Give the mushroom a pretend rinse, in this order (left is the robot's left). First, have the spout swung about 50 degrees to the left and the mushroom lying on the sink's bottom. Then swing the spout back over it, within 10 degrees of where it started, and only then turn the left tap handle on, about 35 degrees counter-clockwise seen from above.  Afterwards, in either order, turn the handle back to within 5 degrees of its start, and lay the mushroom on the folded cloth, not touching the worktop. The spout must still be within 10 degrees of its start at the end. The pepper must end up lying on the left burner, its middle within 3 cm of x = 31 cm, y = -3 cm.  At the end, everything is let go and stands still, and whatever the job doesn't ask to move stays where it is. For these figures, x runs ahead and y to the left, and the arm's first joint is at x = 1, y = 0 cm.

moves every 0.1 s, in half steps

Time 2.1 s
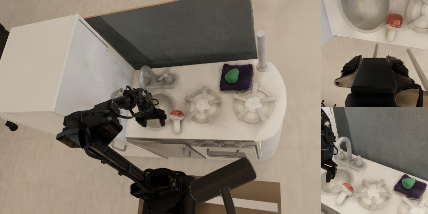C561 R423680306488598482401488499052

R504496542506508494500
R508492578510514490500
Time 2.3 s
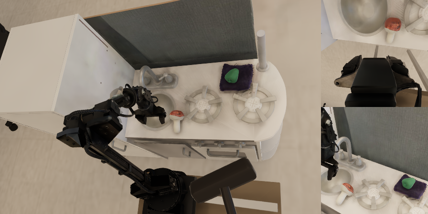C561 R423679311489598486401490503052

R512490616515520486500
R515490630516524484500
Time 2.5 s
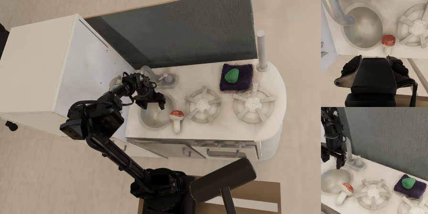C561 R423678324493600493401494511052

R508492618515526486500
R499494598512526489500
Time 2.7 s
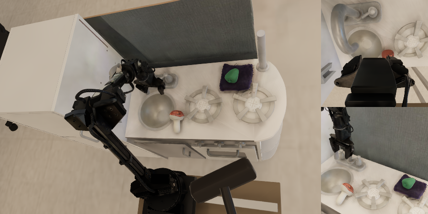C561 R424677336497600500402497521052

R465500555505532493500
R432502519501538497500
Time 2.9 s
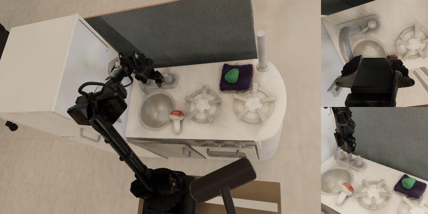C561 R421676342498600502407497538052

R426504504496534498500
R429502509496532498500
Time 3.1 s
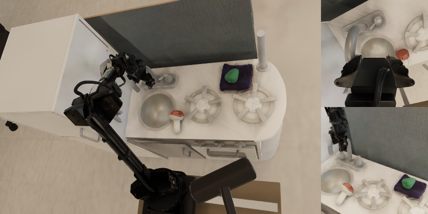C561 R413676342498600501414498551052

R459502505498516497500
R485502497
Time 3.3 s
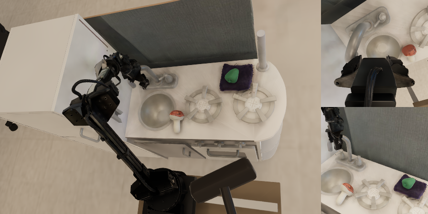C561 R410677343498600501416498555052

hold
hold
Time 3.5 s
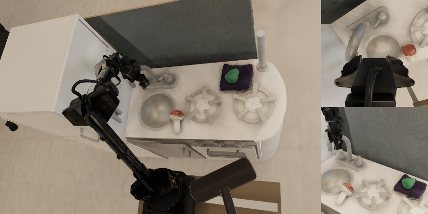C561 R410677343498600501416498555052

hold
R539512500498496497500
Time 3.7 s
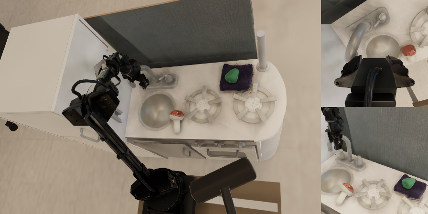C561 R410677343499600501416498554052

R578518503499494498500
R618526508500494500500
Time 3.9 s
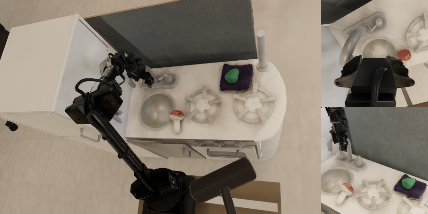C561 R417678344499600502413498549052

R644534509497496499500
R651536509497498499500
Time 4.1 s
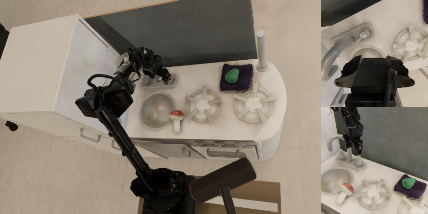C561 R432680346500600501412499547052

R652538507500498500500
R650536508500498500500
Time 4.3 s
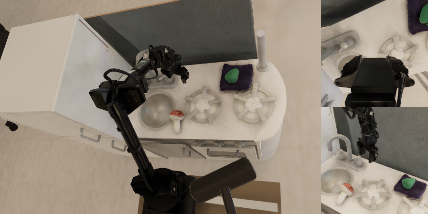C561 R446685345500600500410500544052

R651534509500498500500
R649532510500498500500
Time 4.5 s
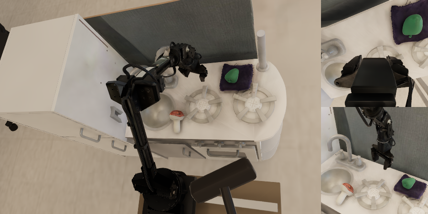C561 R460688347500600501409499541052

R648534509500498500500
R630532505500498500500
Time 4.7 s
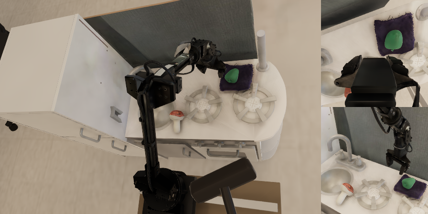C561 R474691349500600502408499540052

R616530500498498501500
R567518496
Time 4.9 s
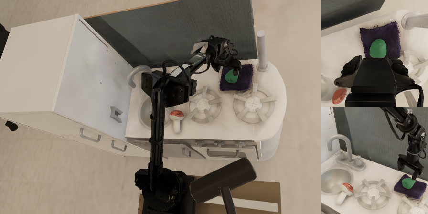C561 R484693349500600502408499539052

R525506495
R507502496
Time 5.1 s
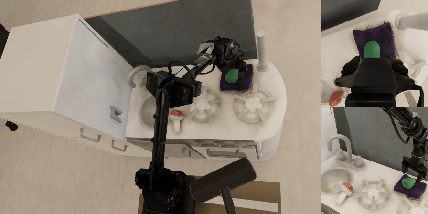C561 R486694349500600502409499541052

hold
hold
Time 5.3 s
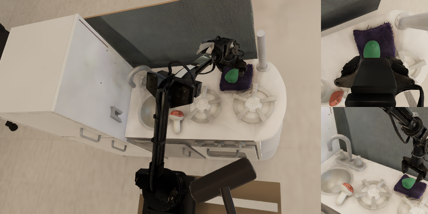C561 R486694349500600502409499541052

hold
hold
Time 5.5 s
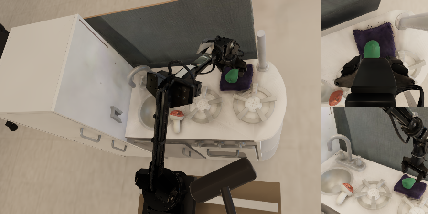C561 R486694349500600502408499540052

hold
hold
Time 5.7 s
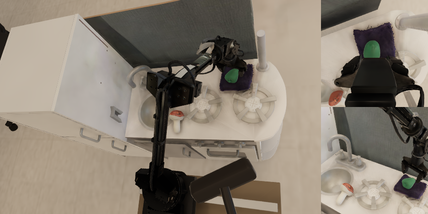C561 R486694349500600502408499540052

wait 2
R498528504
R494554506
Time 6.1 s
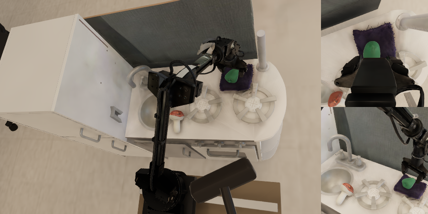C561 R486697349499600501408499540052

R497562502
R498554504
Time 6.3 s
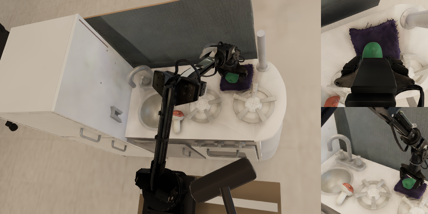C561 R485703348498600499408499540052

R499530505502500499494
R499510505502500499494
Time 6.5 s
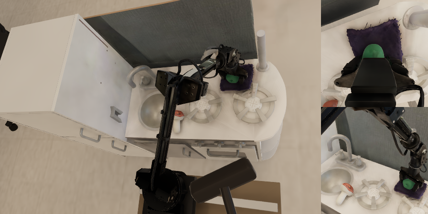C561 R485706348498600499408499540048

R500500507503500498488
R500498507503500498488
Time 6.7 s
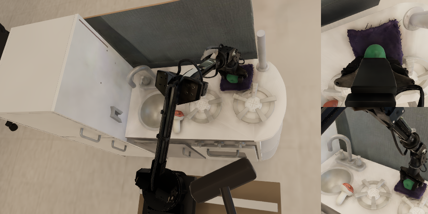C561 R485706348498600499408499539043

R500500504502500499488
R500498504503500498494
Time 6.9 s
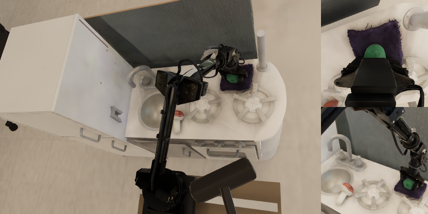C561 R485706348499600500408499539042

R498498504502500499494
R497474499500500500494
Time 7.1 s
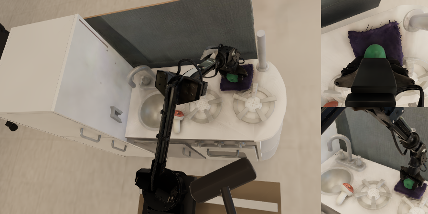C561 R485706349499600500408499539042

R497446495500500500504
R492428493
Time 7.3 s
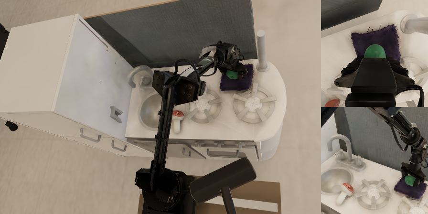C561 R486700350500600503408499539042

R485426486
R489458488
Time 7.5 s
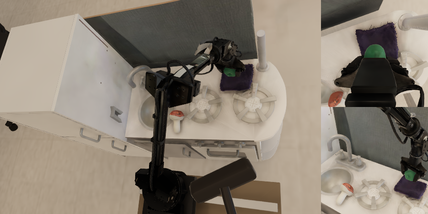C561 R484694349500600503408499538042

R494482494
R496498493
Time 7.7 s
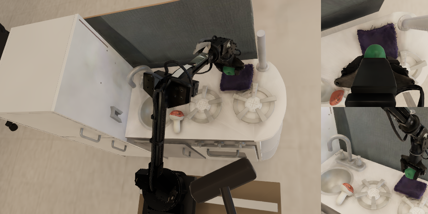C561 R484693349501600504408499538042

R497500490
R498498492
R498498492
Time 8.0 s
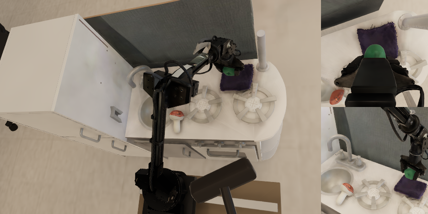C561 R484693349500600503408499538042

R499498494
hold
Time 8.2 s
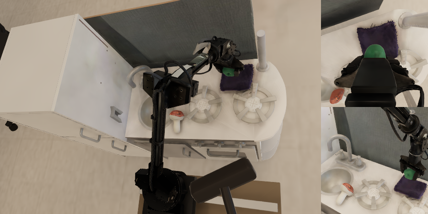C561 R484693349500600502408499538042

hold
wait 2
R472504479
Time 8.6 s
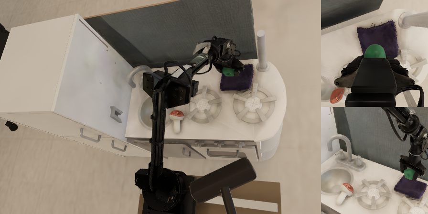C561 R483693347499600501408499539042

R443506461
R416510447
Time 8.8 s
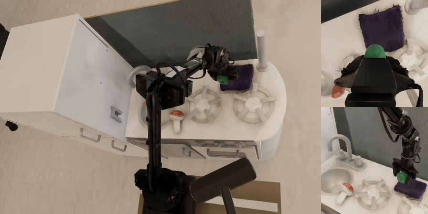C561 R476694341499600499408500540042

R399508441
R403508441
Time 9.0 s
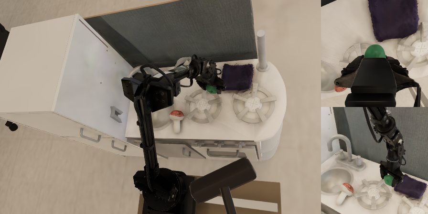C561 R466695334500600499408500539042

R414510448
R446528471
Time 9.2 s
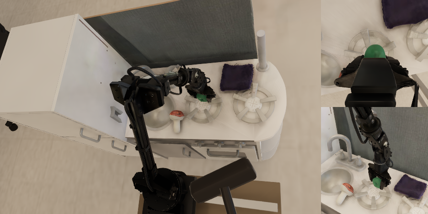C561 R459696330500600500408500538042

R475546489
R493546500
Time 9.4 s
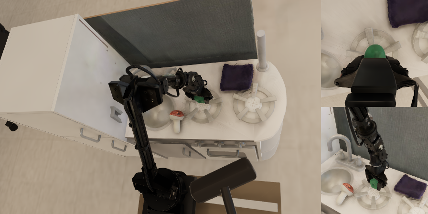C561 R458700330501600501407500538042

R495546496
R497528502502502499514
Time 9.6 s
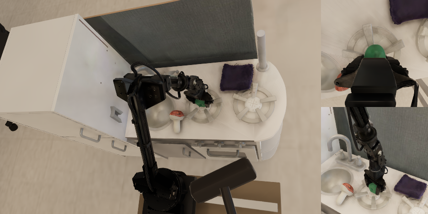C561 R457704328500600500408500538044

R499512503502502499510
R499506505503500501506
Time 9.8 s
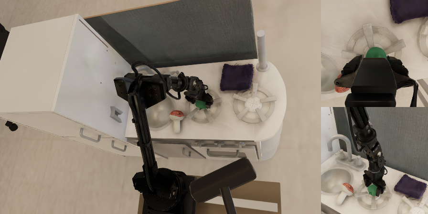C561 R457704328500600500408500539050

R500506504
R500506504
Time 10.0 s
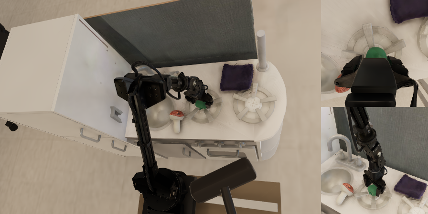C561 R457704328500600500408500539051

R500506504
R499504503
